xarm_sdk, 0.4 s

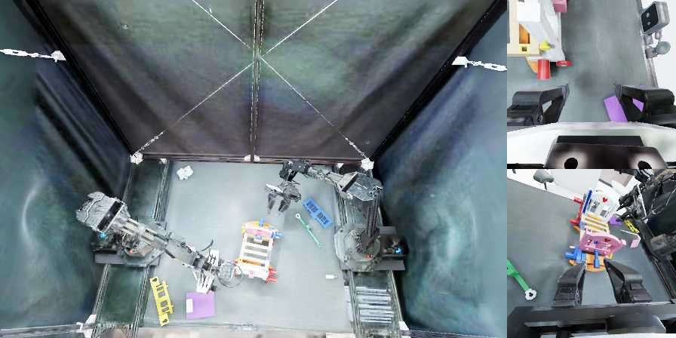R 107 -92 130, -80 34 -49, 15 91 40, 31. L -149 114 89, -21 -41 -89, -97 21 14, 61. Camera -262 9 1215, 47 -1 -88, 2 -100 2
right.set_servo_cartesian([106.9, -92.1, 129.7, 141.3, -50.8, -157.3])
right.set_gripper_position(433)
left.set_servo_cartesian([-149.3, 113.9, 88.6, 171.3, -26.3, -98.4])
left.set_gripper_position(843)

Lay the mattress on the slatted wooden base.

right.set_servo_cartesian([105.8, -96.4, 125.3, 141.8, -52.5, -157.7])
right.set_gripper_position(436)
left.set_servo_cartesian([-176.9, 163.1, 96.3, 177.2, -2.1, -83.6])
left.set_gripper_position(848)
